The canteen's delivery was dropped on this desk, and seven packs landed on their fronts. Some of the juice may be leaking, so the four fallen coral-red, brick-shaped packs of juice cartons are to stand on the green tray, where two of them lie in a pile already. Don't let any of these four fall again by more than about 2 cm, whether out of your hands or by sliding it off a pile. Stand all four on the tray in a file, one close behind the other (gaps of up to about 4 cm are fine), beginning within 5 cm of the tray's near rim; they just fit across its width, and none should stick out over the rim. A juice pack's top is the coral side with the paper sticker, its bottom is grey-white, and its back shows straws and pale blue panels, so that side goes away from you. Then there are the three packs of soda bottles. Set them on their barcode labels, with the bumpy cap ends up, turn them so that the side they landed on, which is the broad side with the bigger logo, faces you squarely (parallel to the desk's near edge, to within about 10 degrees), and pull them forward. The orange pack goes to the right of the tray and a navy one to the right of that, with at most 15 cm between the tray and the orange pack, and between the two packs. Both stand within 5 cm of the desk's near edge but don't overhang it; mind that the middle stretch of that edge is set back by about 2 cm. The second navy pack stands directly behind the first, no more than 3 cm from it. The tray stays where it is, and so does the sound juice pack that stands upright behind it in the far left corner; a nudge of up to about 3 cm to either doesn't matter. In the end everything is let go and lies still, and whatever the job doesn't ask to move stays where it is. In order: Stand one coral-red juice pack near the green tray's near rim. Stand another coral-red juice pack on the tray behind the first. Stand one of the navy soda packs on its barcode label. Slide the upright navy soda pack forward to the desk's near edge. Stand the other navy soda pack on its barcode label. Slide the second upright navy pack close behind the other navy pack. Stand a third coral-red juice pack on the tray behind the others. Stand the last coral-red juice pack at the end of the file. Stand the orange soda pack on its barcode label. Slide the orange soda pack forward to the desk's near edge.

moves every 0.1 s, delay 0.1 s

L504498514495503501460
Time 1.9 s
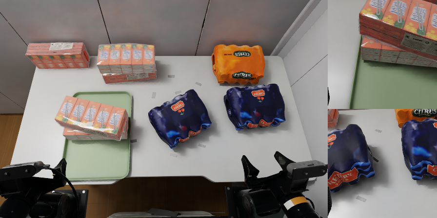C567 R573654280482549585598513514099 L423657274498564577599488512093

L509496528489506502460
L510494534488507502460
L513491539489508502460
L515492541489508501460
L515493543489507501463
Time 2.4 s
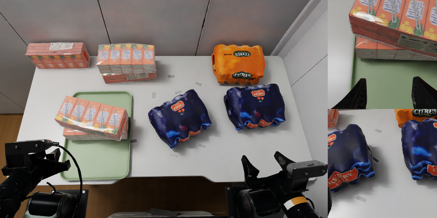C567 R573654280482549585598513514099 L425657285501577564600493506021

L516495544489507502479
L518497544489508502500
L518499545489507501500
L513499534492505501500
L513501533493505501500
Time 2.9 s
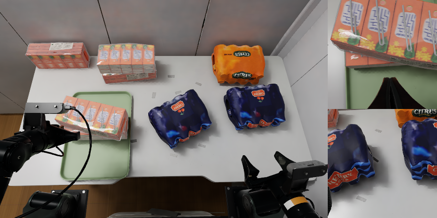C567 R573654280482549585598513514099 L430657302504587549600497498000

L515503536492506501500
L518505541490506501500
L515504532493505501500
L515506531492505501500
L515508532491505501500
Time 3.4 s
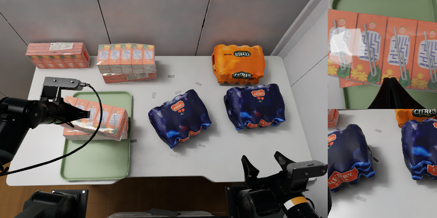C567 R573654280482549585598513514099 L434659315504592538600499492000

L517511538489506502500
L514510527492505501500
L514512526492505501500
L515515528491505501500
L517518533489505502500
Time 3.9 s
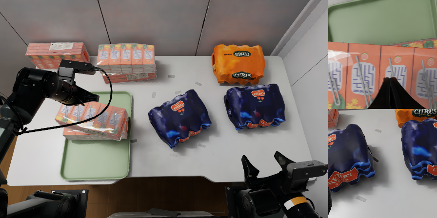C567 R573654280482549585598513514099 L438663329503596527599501485000

L514514524492504501500
L512518519493504501500
L511521516494504501500
L511523517494504501500
L510521514494504500500
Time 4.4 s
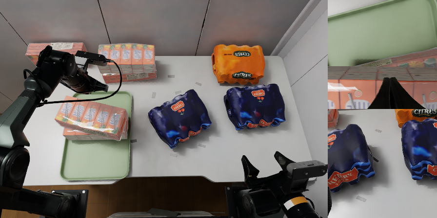C567 R573654280482549585598513514099 L442671339502598518598502480000

L508515511495503500500
L506513505497502500500
L505512501
L504512498
L504513498
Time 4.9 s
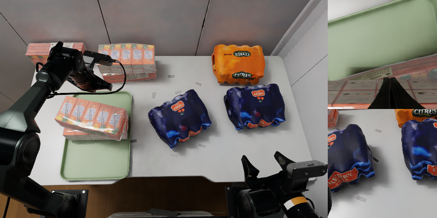C567 R573654280482549585598513514099 L443676342502599515597502478000

L504514498
L504514498
L504513498
L503510498
L503508498
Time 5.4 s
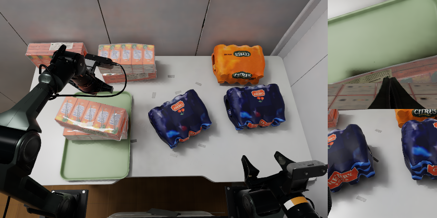C567 R573654280482549585598513514099 L443680342502599515597502477000

L503506499
L503505499
L503504499
L503504499
L503503499
L503503499
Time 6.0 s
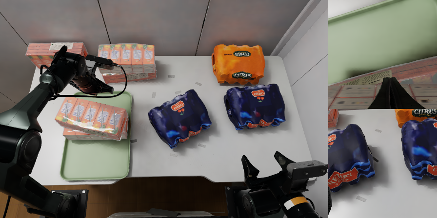C567 R573654280482549585598513514099 L443681342502599514597502477000

L502501499
hold
hold
hold
L500509498
L500518496
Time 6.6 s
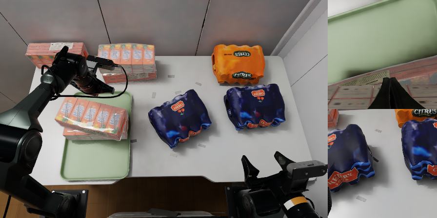C567 R573654280482549585598513514099 L443682341502599514597501477000

L499517492
L498512489
L496509484495500501500
L495507482492500502500
L495505482491500502500
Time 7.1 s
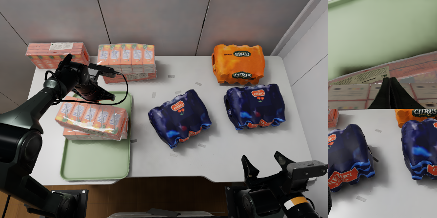C567 R573654280482549585598513514099 L443688338502599512597501477000

L495505480492500502500
L494504476492500502500
L493504473492500502500
L492505472492500502500
L492506474492499502500
L492507474492499502500
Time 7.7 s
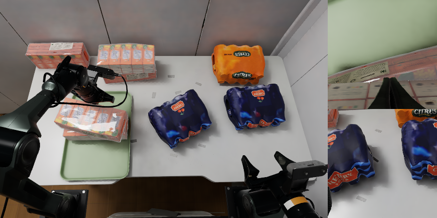C567 R573654280482549585598513514099 L443687335502599512597501476000

L492507474492499502500
L491507473492500502500
L492508476492500502500
L493508478492500502500
L493507480492499502500
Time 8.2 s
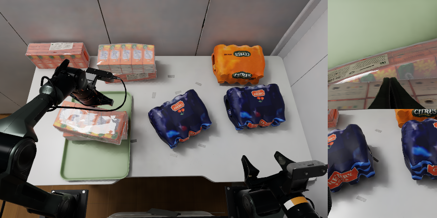C567 R573654280482549585598513514099 L442687333502599512597501476000

L493507481492499502500
L493508481492499502500
L494507481492499502500
L494507481492499502500
L493507481492499502500
L493507478492499502500
L493507477493500502500
L493507478493500502500
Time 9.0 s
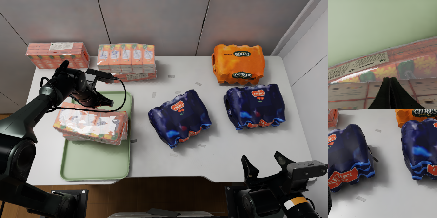C567 R573654280482549585598513514099 L442687331502599511597501476000

L493506479493500502500
L493505479494499502500
L494504481495499501500
L494504484495500501500
L495503488495500501500
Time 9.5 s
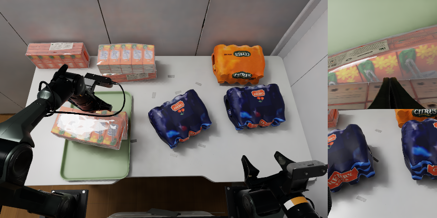C567 R573654280482549585598513514099 L441689327502600508597500476000

L496501492497500501500
L497500495
L498499497
L498498498
L498498499
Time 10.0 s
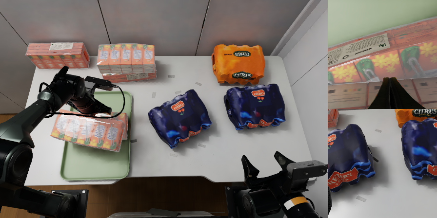C567 R573654280482549585598513514099 L441689324501600505597500477000

L498498500
L499498500
hold
hold
hold
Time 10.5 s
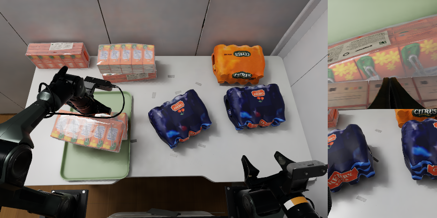C567 R573654280482549585598513514099 L441689324501600504597500477000

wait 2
R488500509499494500460
R476500519497487501460
R473500521497486501460
R467500522498484501460
R464501522498483501460
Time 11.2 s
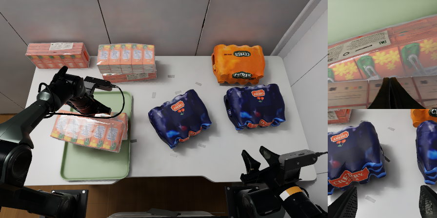C567 R565654285471552580596514526037 L441689324501600505597500477000

R466501520498484501463
R464502518499484501479
R460503516499483500500
R461503514499484500500
R459504512500485500500
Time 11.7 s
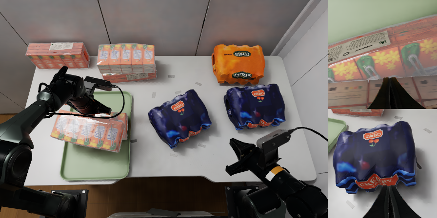C567 R550656292452554568586516548000 L441689324501600505597500477000

R459505511500486500500
R457507511500486500500
R456508509501486500500
R455509506501486500500
R454510504502486501500
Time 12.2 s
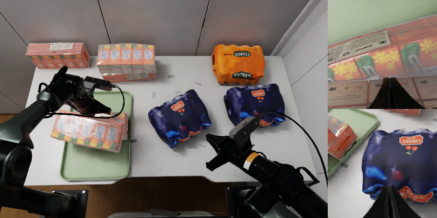C567 R533659295439555557575517564000 L441689324501600505597500477000

R468507503502490501500
R468507501502491501500
R464509499502491500500
R458512498503490500500
R469508499503493500500
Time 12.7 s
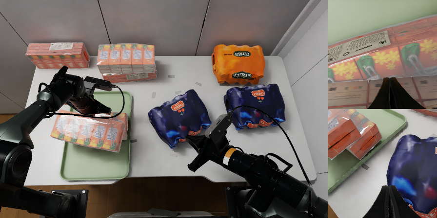C567 R518664294431555548565516574000 L441689324501600505597500477000

R468506497503494501500
R465509496502492501500
R472504497502493501500
R483499499502496502500
R492496501
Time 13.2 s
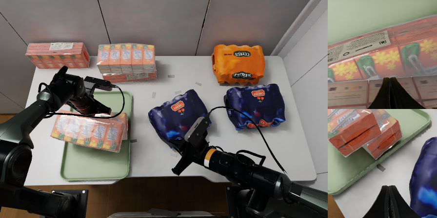C567 R508668292428555542559516579000 L441689324501600505597500477000

R495495501
R496496501
R496497501
R496497501
R498497501
